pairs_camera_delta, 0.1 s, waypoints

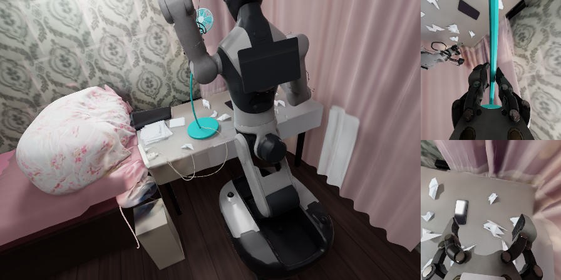R 312 -498 1646, -28 5 96, 87 -41 28, 121. L -70 -558 1305, 22 22 95, -92 -29 28, 13. Camera 915, -14 -77 -62

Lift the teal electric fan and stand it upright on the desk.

L: position x=+21 y=-4 z=+27 rotation rx=-1.3 ry=+0.1 rz=+0.8 grip=-13
